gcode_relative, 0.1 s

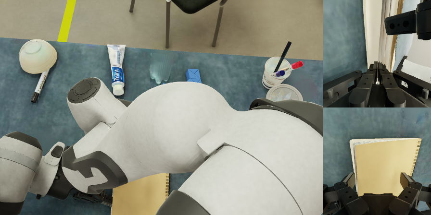R 298 30 53, -21 -20 -96, 3 -98 20, 82. L 223 78 26, -21 -86 -47, 0 -49 87, 1. Camera 48 -63 1008, 41 2 -91, 4 -100 0

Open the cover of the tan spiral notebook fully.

T1 G91 G1 X-0.9 Y-4.1 Z10.4 A0.9 B0.0 C-0.1 S60.0
T2 G91 G1 X0.1 Y0.0 Z-0.8 A0.0 B0.0 C0.0 S0.3
